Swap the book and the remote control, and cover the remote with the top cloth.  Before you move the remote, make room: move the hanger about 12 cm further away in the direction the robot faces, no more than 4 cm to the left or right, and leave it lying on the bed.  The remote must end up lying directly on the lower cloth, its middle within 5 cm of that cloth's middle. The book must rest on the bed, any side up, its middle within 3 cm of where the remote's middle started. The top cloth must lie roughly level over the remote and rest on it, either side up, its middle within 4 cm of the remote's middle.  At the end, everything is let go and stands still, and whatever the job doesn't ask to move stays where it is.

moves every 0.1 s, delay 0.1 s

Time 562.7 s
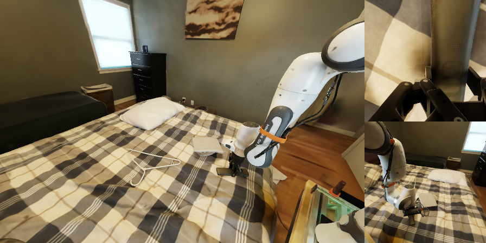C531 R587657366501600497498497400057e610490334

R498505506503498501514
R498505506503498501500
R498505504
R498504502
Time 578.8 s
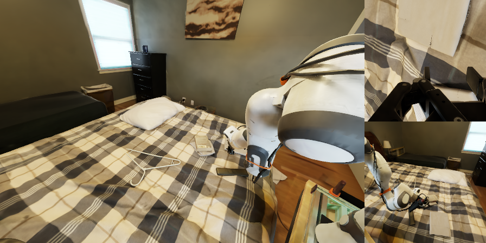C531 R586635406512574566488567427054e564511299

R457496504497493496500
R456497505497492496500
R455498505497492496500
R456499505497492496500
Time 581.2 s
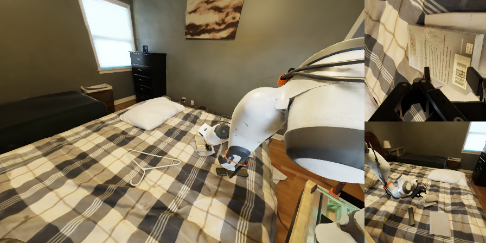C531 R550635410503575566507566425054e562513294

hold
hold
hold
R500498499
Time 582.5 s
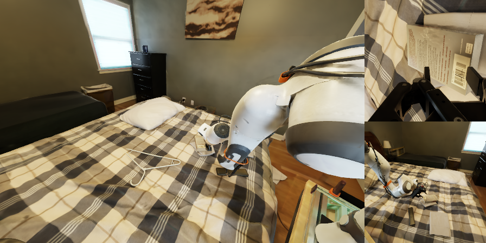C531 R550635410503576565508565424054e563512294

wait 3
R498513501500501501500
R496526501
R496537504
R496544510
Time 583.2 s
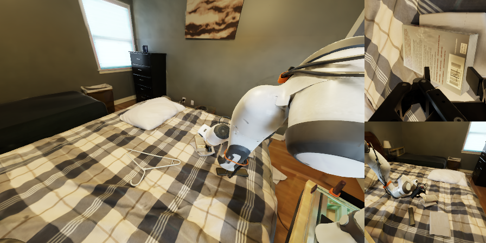C531 R550637409503577564508564423054e563513295

R497544516503502501500
R497543521503502501500
R496537520504501501500
R496532518503501502500
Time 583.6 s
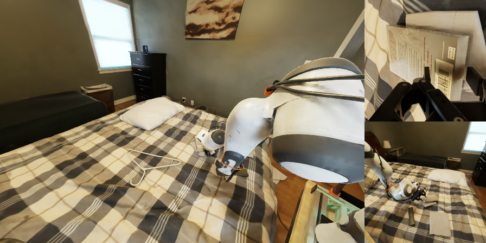C531 R550648410504577563508563422054e561521298

R496526514503501502500
R497524511503501502500
R498521509503501502500
R498519508503501502500
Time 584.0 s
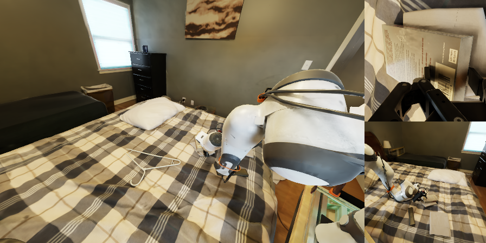C531 R550651412504577564508563423054e560525300

R499518507502501502460
R499517506502501502460
R499518506502501502460
R500519504502500501460
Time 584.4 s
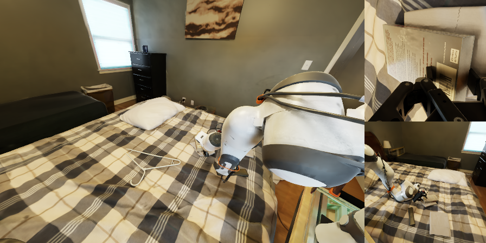C531 R549651413504577564507564423049e560526299

R500511502507500502460
R500504500512500502460
R500491498518499502490
R501480495522498501460
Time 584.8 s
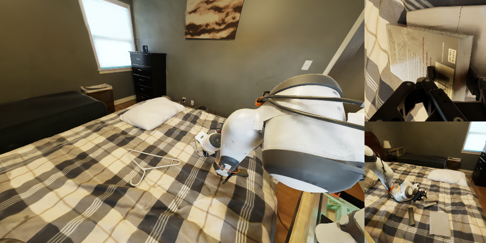C531 R549650413504574567506567426045e559528296

R501463496522498501460
R501447498520498501460
R499431504516498502463
R497421508511498502467
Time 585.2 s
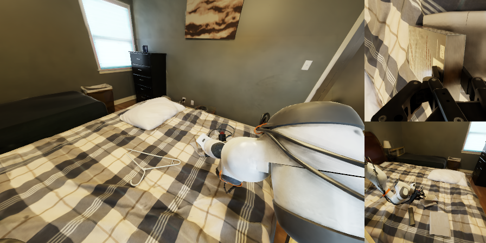C531 R550639410504561579508579439030e556534280

R497439508507498503470
R497460505503499503472
R496478502502498502472
R495488501501497501472
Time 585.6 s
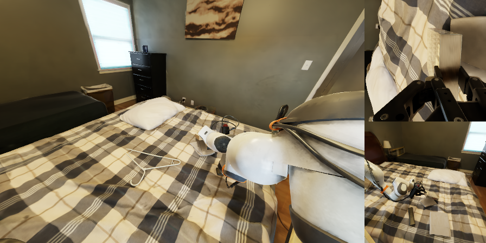C531 R551626412504558582506581442027e556529275

R494491502502497501490
R492491502502497501490
R492491503502497501490
R494492503502498501490
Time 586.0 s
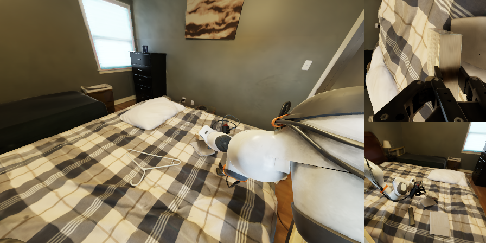C531 R550625412503557582507582443027e556528275

R496495502
R498497500
hold
hold
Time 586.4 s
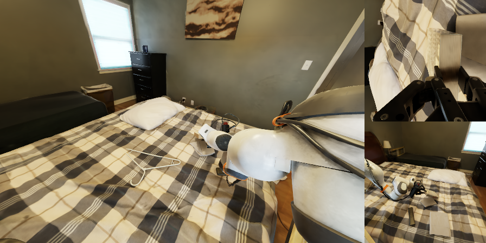C531 R549623413502556582508582444027e556528275

hold
hold
hold
hold
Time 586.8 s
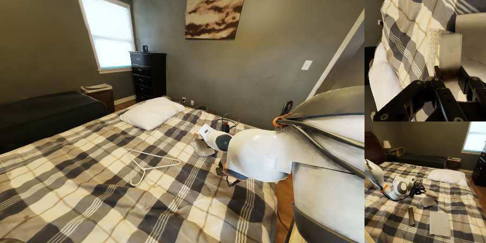C531 R549623412502557582507582444027e556528275

hold
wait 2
R497501487500501500490
R495501474500502501490
R493501461500504501490
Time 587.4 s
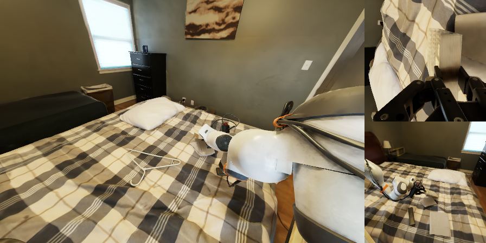C531 R548624410501557582507582443027e557528271

R494501454501506500490
R496500452501507500490
R497499452501507500490
R499499455501507500490
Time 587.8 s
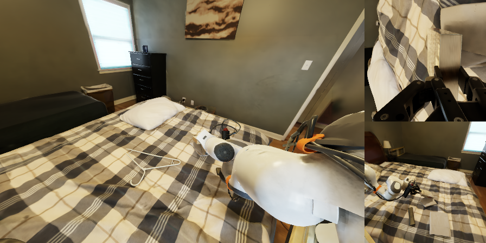C531 R544624396503557582504582443027e559527258

R500499458501508500490
R500499459502508500490
R499499459502508501490
R498499459502507501490
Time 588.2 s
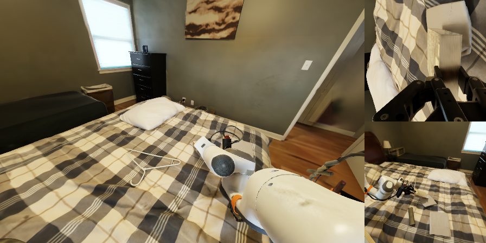C531 R543624383506557582501582442027e564527245

R498499459502507501490
R498499459502507500490
R498499459502507500490
R497499459502507500490
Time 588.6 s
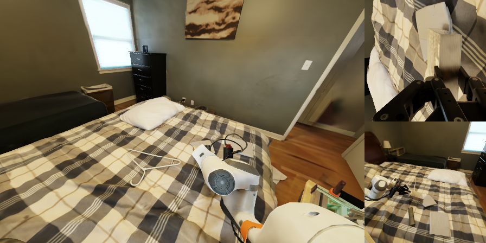C531 R540625369510557581498582443027e571528231

R497499459502507501490
R497499459502507501490
R497500459502507501490
R496500458502507501490
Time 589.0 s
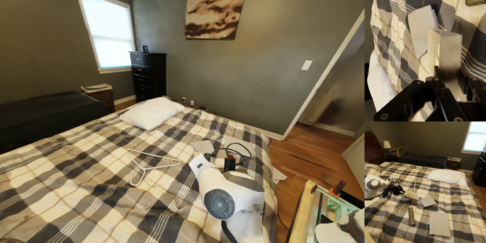C531 R538625354513557581494582443027e581528219

R495501458501507501490
R493501457501507501490
R493502457501507501490
R492505457501507501490
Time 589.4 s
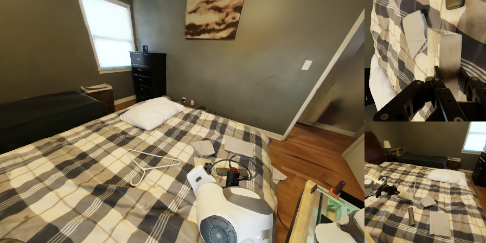C531 R536624340517557581490582444027e590528212

R492508457501507500490
R493516461501506500490
R493524464501504499490
R495533472501503499490
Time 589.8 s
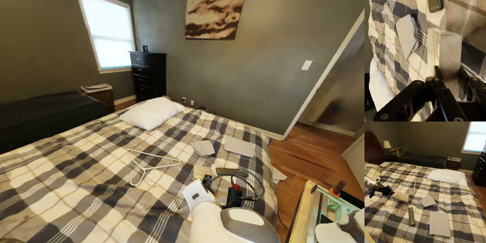C531 R534627327519557580486582444027e595528208

R497541478501503499490
R499543485502503498490
R500543490501503498490
R500542494501503498490
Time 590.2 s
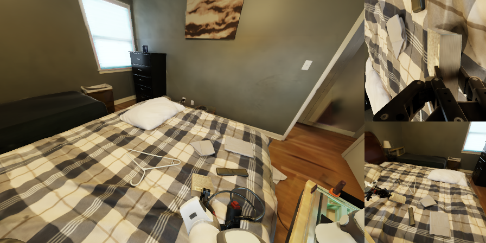C531 R532635321518557580487582445027e597532207

R501542496500504499490
R504543495499504499490
R506544495498505499490
R508543496497505499490
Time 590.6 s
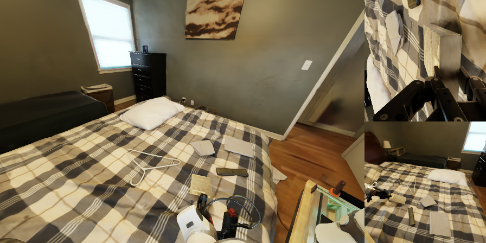C531 R530640320517554583488584448028e596538206

R509541497496505499490
R509539497496505499490
R509535497496505499490
R508534497496505499490e483506511
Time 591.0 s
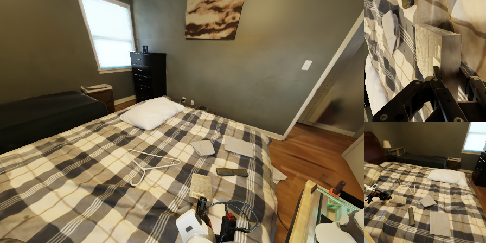C531 R530644319518553583488585448029e595540207

R508534497496505499490e483506511
R508535497496505500490
R508532497496505500514
R508528497497504499512
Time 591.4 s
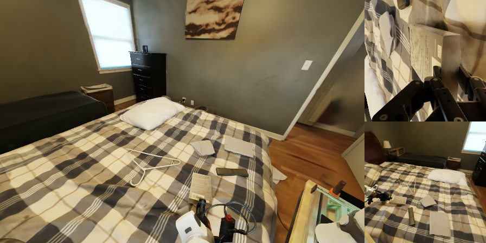C531 R530647319518554582487584447030e593541208

R508526498497504499512
R506522498497503499506e489503507
R504516499498502499500
R503513499
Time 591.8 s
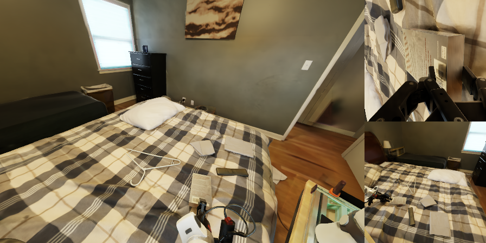C531 R532651319520555581486583446042e592542209

R500500500500500500500
R500500500
R500498500
R500498500
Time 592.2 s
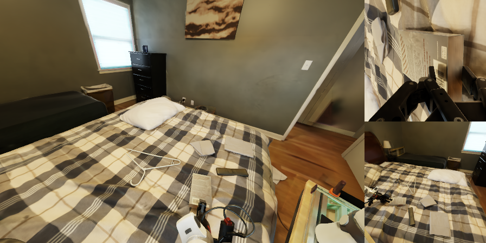C531 R532652319521556580486583446042e591542209

R497491488
R495485477
R498467478494498500500
R505451483487498500500
R520453498482498500538
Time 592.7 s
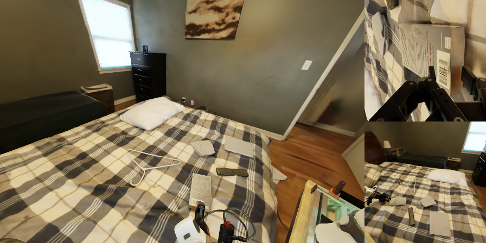C531 R528647315517557581486582445042e593537209

R533462511477497500538
R544478519476498499535e483408540
R548489523476498499525e477415550
R546495522476498500516
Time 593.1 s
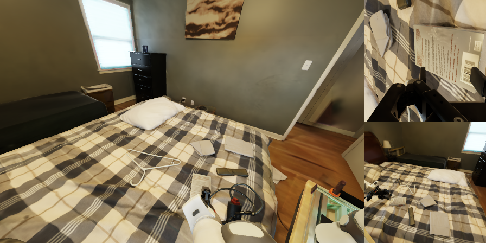C531 R534637321514567573487574434069e592522213

R543497520477496500506
R541498518477496501500
R539497516478496501500
R537496516478495501500
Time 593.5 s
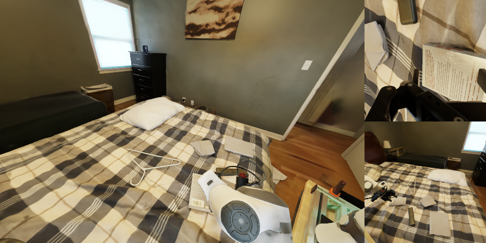C531 R547636334512579560488561422080e582503232

R535495516478495502500
R534494517478495503500
R533493518478495503500
R532492518479494504500
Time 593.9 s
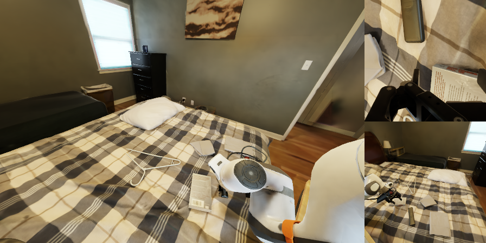C531 R557636342511587548490549413080e578492253

R530490519479494504500
R529489519480494505500
R528488521481494505500
R528487522482494505500
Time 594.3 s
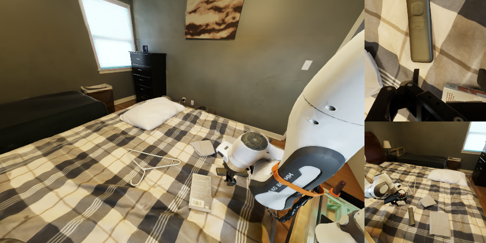C531 R568636351508595532492532406080e584481282

R530487523483494505500
R529488521484494503500
R525488520485494502500
R521489517487494501500
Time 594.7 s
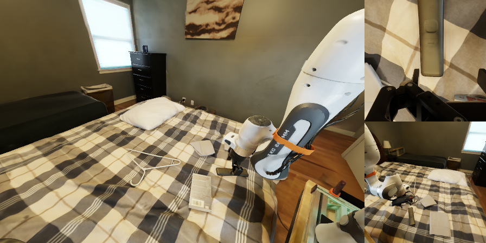C531 R578634360502599515494515401080e601474304

R513492509491494500500
R510494504492495500500
R508497500492495499500
R508498499492496499500
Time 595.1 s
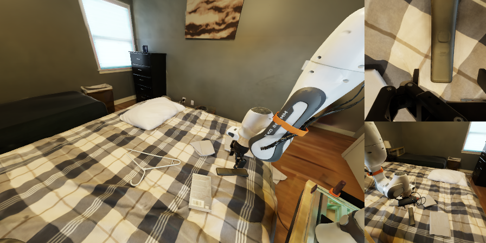C531 R582632366500600509497509400080e611472310

R509498500493497499500
R508497500493498500500
R508498499494498500500
R507497499494497500500
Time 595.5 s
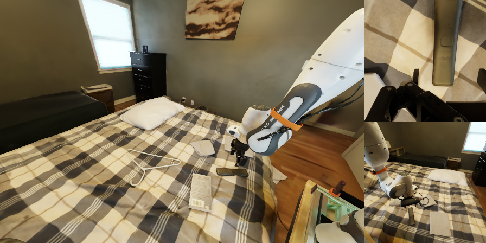C531 R584632368500600506498506400080e613472312

R507498498493497500500
R505498496494498500500
R503498494495498500500
R501498492496498499500
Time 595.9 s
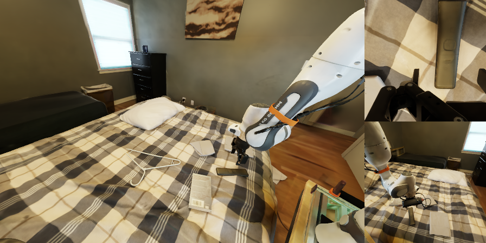C531 R586632370500600503499503400080e615472313

R500499490496498499500
R499499490496498499500
R499499491496498499500
R499498493497499500500
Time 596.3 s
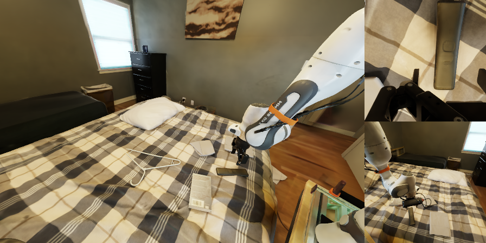C531 R587632369500600501500501400080e615472313

R499498495
R499498497
R500499498
hold
